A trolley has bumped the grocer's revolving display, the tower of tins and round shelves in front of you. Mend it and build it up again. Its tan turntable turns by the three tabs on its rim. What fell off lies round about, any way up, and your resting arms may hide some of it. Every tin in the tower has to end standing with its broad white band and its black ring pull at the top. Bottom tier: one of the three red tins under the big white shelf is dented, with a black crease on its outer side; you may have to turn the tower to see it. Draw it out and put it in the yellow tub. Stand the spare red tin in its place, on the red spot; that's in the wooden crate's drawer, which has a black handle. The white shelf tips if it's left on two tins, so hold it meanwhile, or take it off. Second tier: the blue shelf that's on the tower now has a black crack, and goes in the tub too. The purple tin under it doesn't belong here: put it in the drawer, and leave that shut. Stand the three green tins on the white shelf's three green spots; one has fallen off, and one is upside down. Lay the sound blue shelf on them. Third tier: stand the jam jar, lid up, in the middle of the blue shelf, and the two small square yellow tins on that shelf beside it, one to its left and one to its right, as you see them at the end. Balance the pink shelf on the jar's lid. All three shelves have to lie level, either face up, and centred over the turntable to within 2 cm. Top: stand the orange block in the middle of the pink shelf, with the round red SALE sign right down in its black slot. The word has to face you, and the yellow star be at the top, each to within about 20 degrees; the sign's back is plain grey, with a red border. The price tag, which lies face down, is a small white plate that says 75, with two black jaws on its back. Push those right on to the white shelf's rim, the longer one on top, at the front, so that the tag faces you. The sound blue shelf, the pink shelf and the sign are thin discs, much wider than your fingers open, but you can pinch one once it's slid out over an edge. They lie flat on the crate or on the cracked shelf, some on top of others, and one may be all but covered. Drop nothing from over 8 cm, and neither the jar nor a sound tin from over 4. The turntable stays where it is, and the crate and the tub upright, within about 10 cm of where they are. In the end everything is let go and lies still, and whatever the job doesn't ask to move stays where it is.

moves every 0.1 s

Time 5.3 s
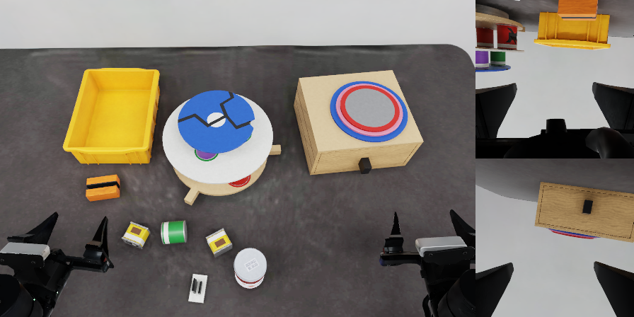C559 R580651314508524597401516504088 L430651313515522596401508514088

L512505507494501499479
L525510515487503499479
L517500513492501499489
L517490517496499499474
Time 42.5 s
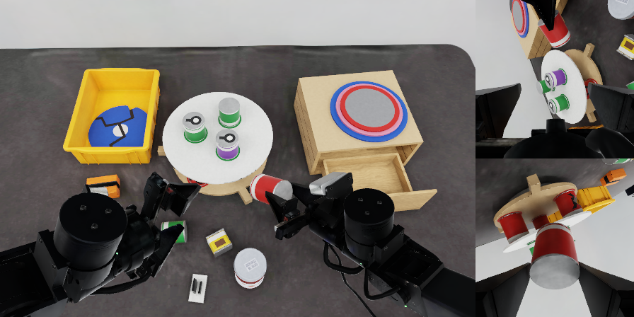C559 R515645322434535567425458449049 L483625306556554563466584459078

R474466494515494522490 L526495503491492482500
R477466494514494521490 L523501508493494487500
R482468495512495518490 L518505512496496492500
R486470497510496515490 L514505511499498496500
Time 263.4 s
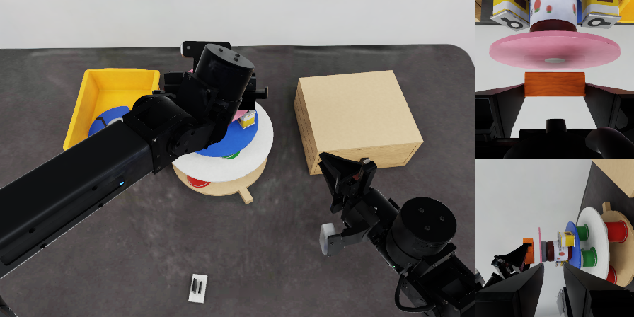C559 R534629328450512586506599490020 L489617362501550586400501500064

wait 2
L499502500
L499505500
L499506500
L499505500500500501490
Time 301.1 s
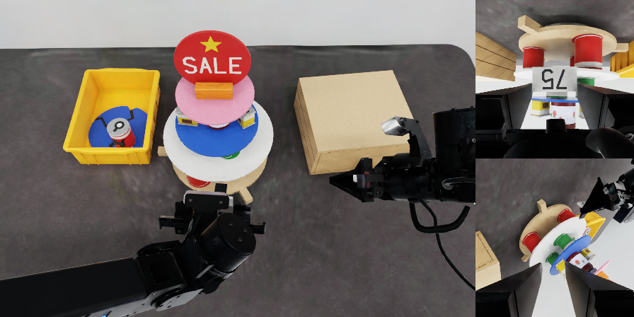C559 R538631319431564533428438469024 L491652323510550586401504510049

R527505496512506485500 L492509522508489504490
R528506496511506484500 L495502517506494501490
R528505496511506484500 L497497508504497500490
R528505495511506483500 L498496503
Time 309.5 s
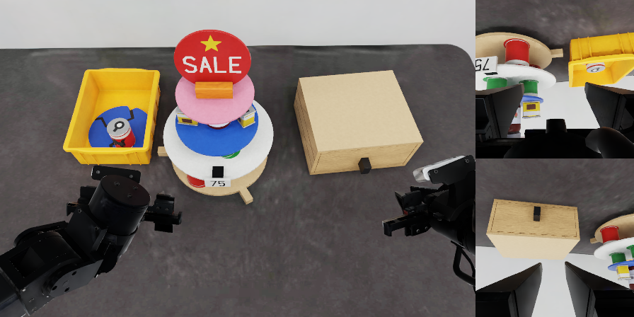C559 R565634315482571568403500475024 L455643320504568573401495511070

L480493495496505500500
L481493494497506500500
L474490494497506499500
L469487494498506498500
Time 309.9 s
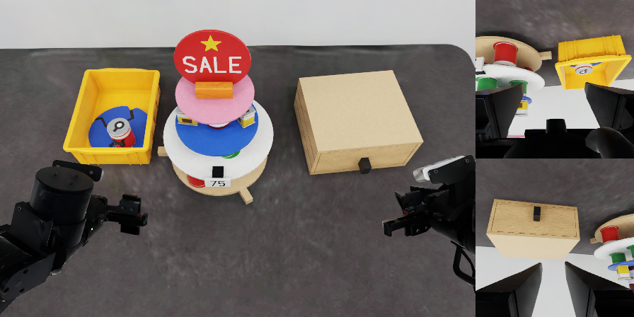C559 R565634315482571568403500475024 L446640319508571570401496515070

L481491495499506499500
L486490496500506499500
L486490497501505499500
L486489498502504498500
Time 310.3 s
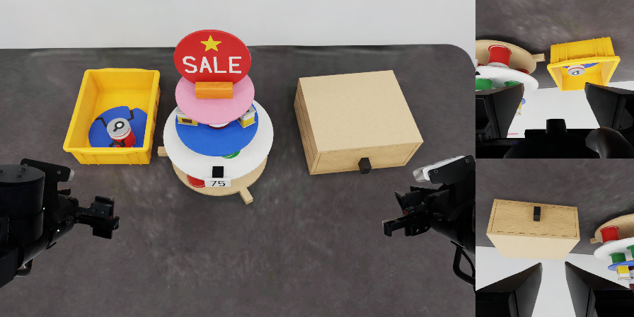C559 R565634315482571568403500475024 L438638316513572568402498520070

L490490498502504498500
L492491499502504499500
L494492499502504499500
L495492499502503499500
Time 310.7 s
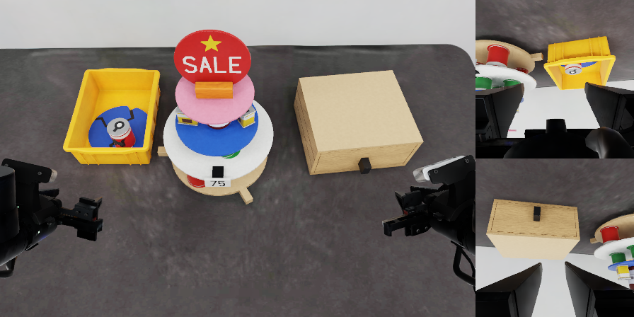C559 R565634315482571568403500475024 L434637316516572568403500523070

L495492499502503499500
L494492500
L495492500
L498493500
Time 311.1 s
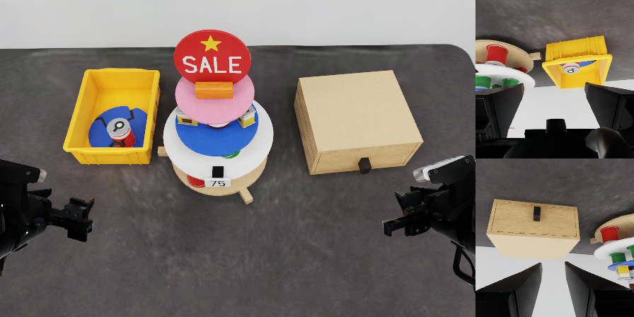C559 R565634315482571568403500475024 L431636315517572567403500524070

L500494500
L501495501
L501495501
L501494501
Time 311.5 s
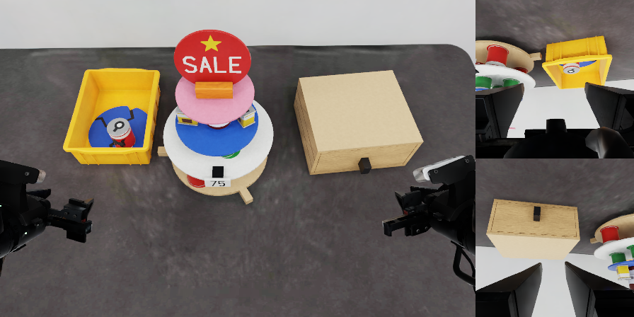C559 R565634315482571568403500475024 L431636315517572567403500525070

L501495501
L501496501
L500497501
L500498501
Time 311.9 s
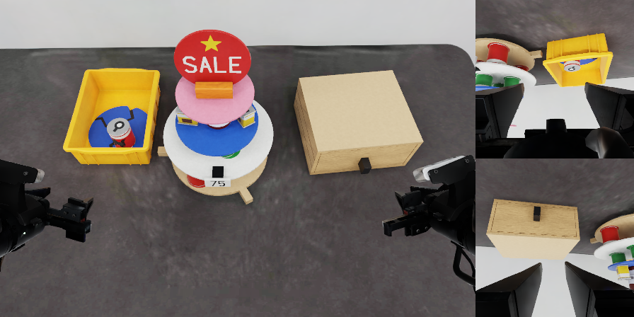C559 R565634315482571568403500475024 L432635315518571568403500525070

hold
hold
hold
hold
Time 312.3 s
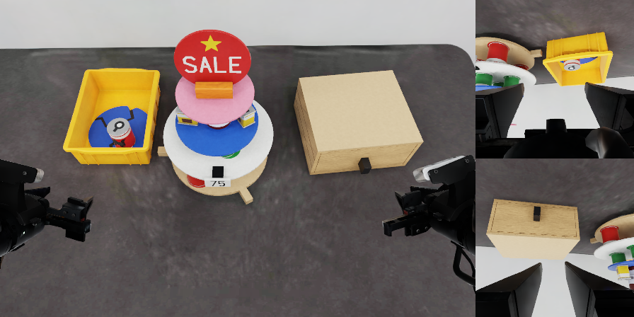C559 R565634315482571568403500475024 L432634315518571568403500525070

hold
hold
hold
hold
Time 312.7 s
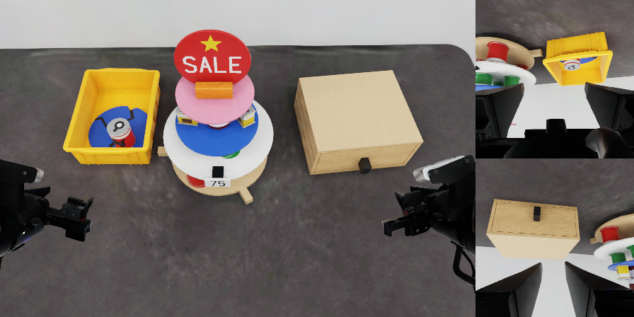C559 R565634315482571568403500475024 L432634315518571569403500525070

hold
hold
hold
hold
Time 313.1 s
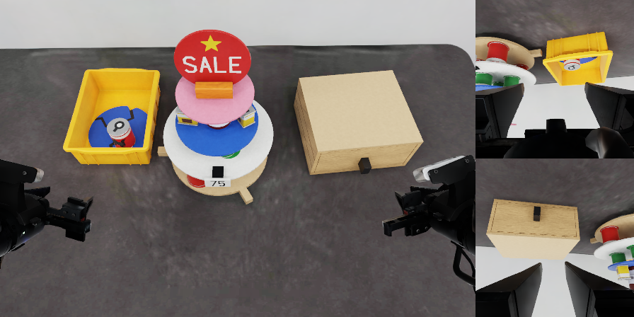C559 R565634315482571568403500475024 L432634315518571569403500525070

done
